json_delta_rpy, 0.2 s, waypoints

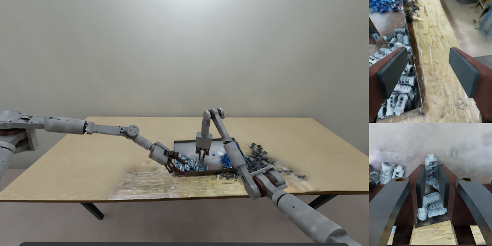R 618 -108 38, 0 0 -100, -23 -97 0, 15. L 503 7 102, -11 -76 -64, -99 15 -1, 51. Base. Head 0 36. Camera 109 0 679, 81 0 -59, 0 -100 0

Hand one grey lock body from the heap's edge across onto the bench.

{"right": {"position": {"x": -2.6, "y": 7.2, "z": 15.7}, "rotation": {"roll": 2.3, "pitch": -0.9, "yaw": 0.5}, "grip": 0.00}, "left": {"position": {"x": -0.3, "y": 0.1, "z": -0.1}, "grip": 0.64}, "head": {"pan": 0.0, "tilt": -0.1}}
